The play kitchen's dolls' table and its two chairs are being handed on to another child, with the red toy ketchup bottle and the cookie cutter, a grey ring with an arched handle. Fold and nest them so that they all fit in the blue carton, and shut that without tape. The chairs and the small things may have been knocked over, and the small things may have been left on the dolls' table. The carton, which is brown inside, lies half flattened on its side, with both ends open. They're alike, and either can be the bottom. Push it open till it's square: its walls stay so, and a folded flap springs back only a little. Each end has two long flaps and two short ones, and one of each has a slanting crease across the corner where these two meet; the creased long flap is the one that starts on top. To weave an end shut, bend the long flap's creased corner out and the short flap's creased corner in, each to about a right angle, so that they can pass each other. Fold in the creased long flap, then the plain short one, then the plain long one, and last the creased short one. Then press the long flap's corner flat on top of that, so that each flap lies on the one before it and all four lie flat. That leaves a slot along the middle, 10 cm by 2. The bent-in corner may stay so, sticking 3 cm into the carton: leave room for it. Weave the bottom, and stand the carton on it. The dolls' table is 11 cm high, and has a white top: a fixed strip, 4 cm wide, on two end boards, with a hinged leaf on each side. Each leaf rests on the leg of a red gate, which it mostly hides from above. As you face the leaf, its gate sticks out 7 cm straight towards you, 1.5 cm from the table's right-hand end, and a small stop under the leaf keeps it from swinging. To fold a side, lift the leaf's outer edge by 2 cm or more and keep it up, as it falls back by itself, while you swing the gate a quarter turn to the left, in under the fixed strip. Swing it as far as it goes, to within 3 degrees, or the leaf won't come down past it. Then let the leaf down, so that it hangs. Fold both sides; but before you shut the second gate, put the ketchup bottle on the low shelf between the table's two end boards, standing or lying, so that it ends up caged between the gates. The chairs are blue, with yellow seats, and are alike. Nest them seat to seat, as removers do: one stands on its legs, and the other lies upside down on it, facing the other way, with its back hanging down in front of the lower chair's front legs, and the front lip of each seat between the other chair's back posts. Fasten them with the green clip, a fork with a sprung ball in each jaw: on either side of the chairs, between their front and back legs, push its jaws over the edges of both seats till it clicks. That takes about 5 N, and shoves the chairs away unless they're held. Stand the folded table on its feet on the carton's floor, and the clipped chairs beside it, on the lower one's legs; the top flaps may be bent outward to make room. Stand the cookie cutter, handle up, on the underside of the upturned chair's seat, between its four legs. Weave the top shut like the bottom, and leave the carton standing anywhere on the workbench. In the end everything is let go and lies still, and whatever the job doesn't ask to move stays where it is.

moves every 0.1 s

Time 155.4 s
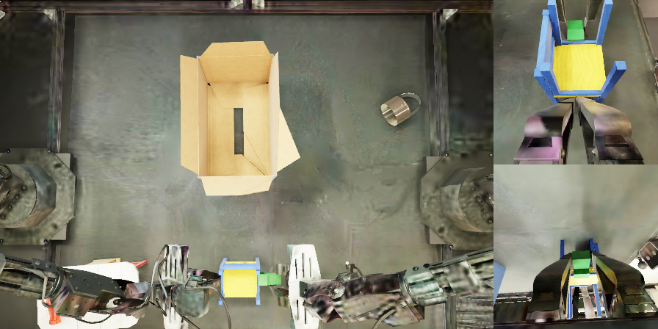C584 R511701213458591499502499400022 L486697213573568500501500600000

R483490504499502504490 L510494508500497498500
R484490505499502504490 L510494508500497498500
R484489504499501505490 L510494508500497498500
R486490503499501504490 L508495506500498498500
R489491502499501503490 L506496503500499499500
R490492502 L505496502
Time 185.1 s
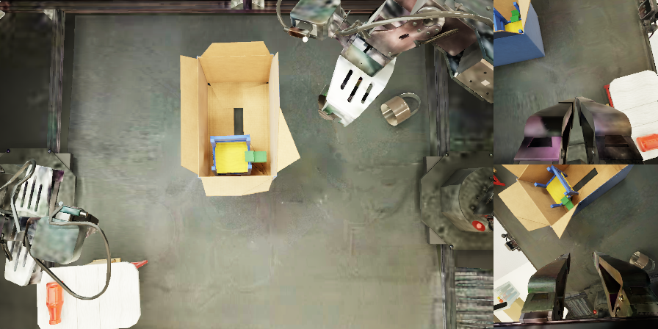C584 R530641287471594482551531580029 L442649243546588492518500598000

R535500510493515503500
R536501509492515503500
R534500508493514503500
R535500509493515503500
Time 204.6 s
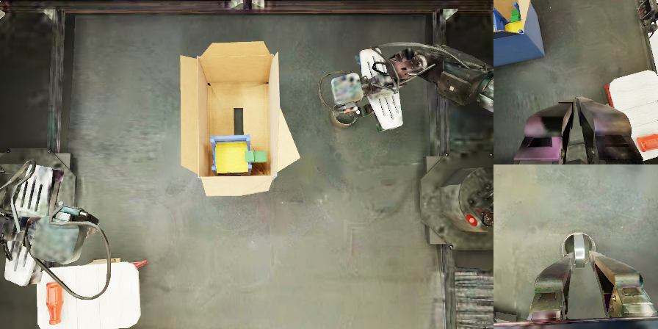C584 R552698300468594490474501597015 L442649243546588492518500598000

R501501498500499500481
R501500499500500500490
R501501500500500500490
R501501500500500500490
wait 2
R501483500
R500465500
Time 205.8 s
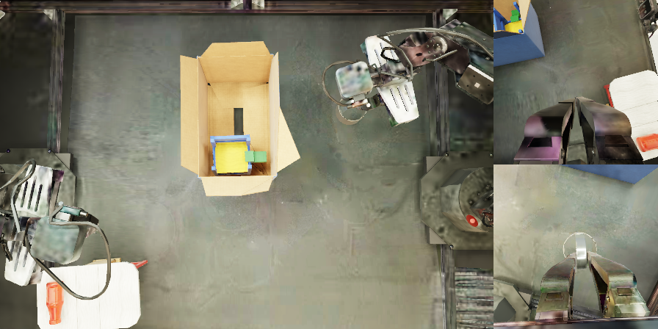C584 R550676297470594486468504595011 L442649243546588492518500598000

R478427496502491502490
R479427496503491502490
R479427495503492502490
R479427494502492502490
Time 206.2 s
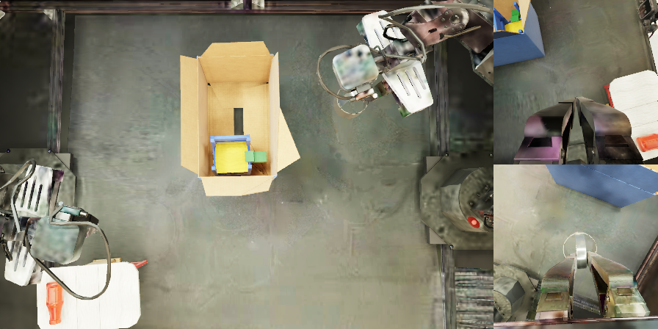C584 R543653295472595484459503591011 L442649243546588492518500598000

R473431492502491502490
R469435490502491502490
R464452487501492502490
R462466485501493502490
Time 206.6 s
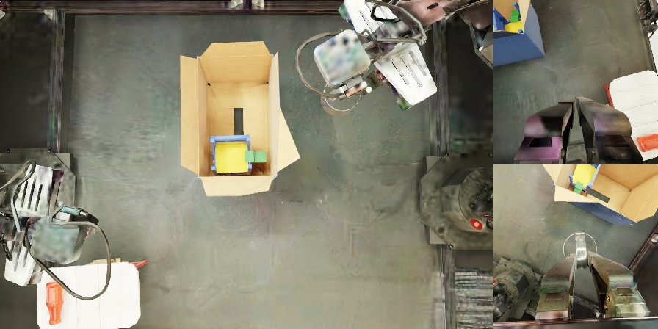C584 R533635291474595481450503587011 L442649243546588492518500598000

R461474486501493502490
R472480490502495503490
R472487489502496503490
R467490488501496503490
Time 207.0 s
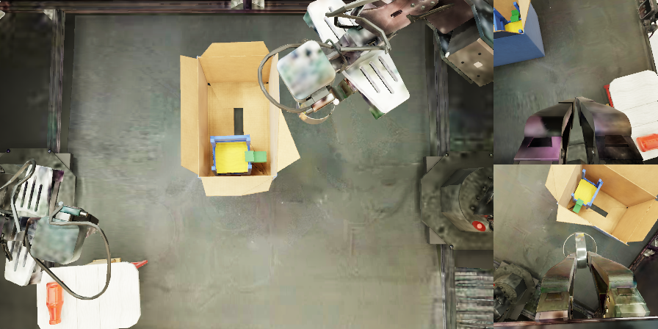C584 R523632287475595480445503583011 L442649243546588492518500598000

R460491484501495502490
R470491487501496502490
R470494487501496503490
R467496487502496503490
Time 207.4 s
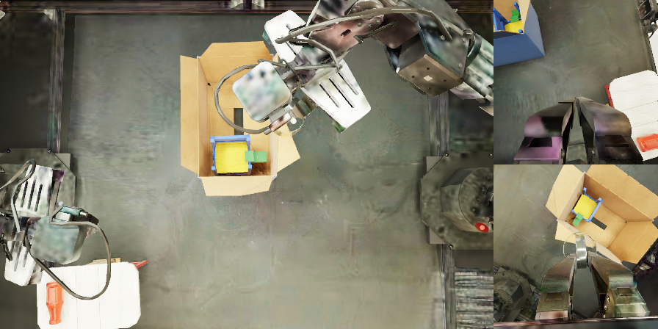C584 R512633283476595478440503580011 L442649243546588492518500598000

R462499485502495503490
R472497486501496503490
R473500488501497503490
R470504488501497503490
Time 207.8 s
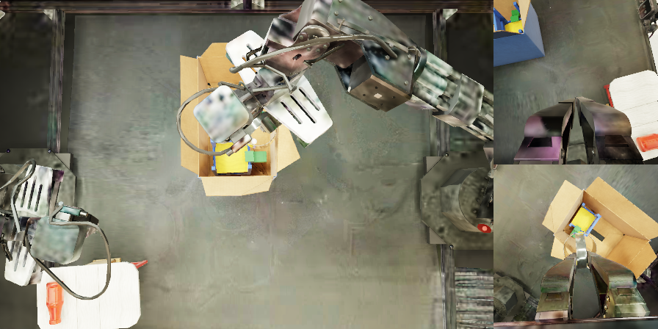C584 R502636278478595477436504577011 L442649243546588492518500598000

R464508485501495503490
R473503487501496504490
R480509491501497504490
R483517494501499504490
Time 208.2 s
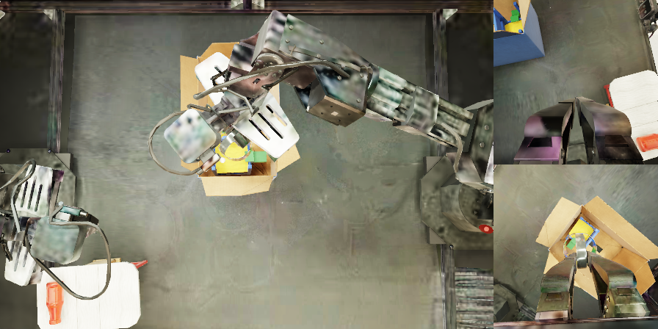C584 R493643274478595476433503574011 L442649243546588492518500598000

R487518494501499503490
R492521495501499503490
R496521496501499503490
R498518498501499503490
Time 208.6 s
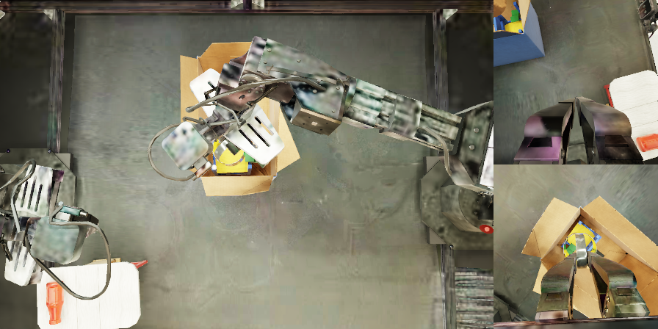C584 R491655274479595476433504574011 L442649243546588492518500598000

R499503498501499504490
R500497498502500504490
R499496498502500505490
R499496497501499505490
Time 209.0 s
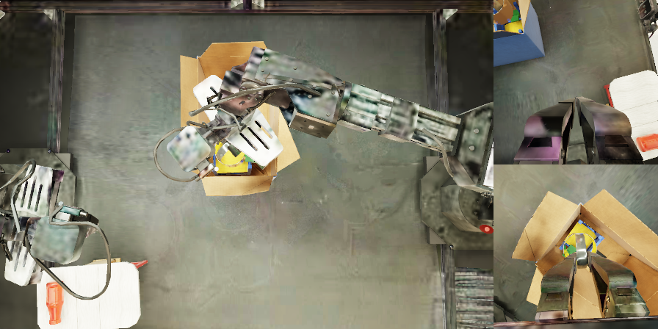C584 R491661274480595476433504574011 L442649243546588492518500598000

R498495497501499505490
R499493497501499504490
R499492497501500504490
R498491497501500504490
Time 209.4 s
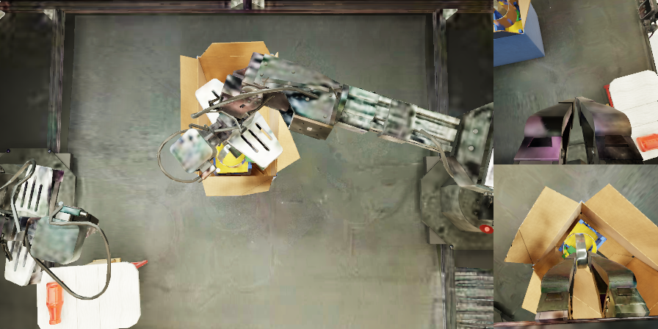C584 R491665274480595476433504574011 L442649243546588492518500598000

R498492497501499505490
R498490497501499505490
R498487497501499505490
R497484497501500504490
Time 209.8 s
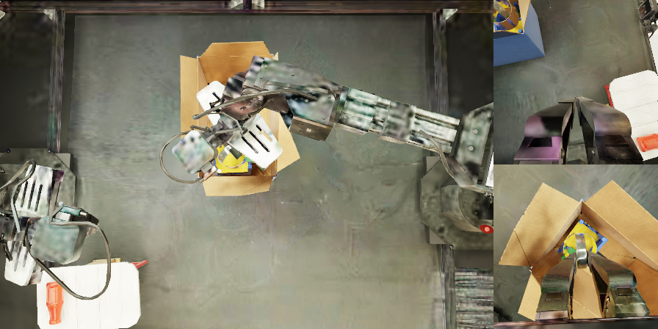C584 R491667274480595476433504574011 L442649243546588492518500598000

R497483498501500504490
R497482497501499504490
R497482498501499505490
R497484498501500504490
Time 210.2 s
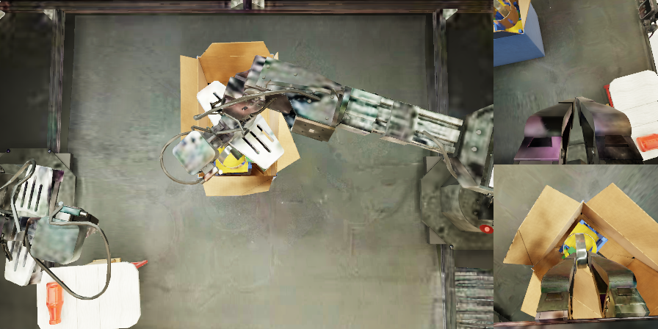C584 R492665273478595476432503573011 L442649243546588492518500598000

R497489499501500503490
R498494500
R499498500
hold
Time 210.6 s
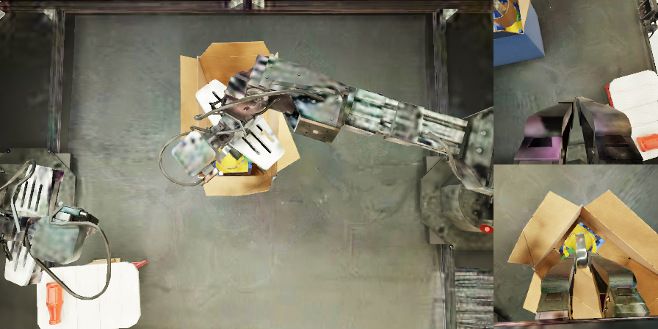C584 R491663273477594476432501573011 L442649243546588492518500598000

hold
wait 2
R499503500501499502490
R498506500502499503490
R500507499
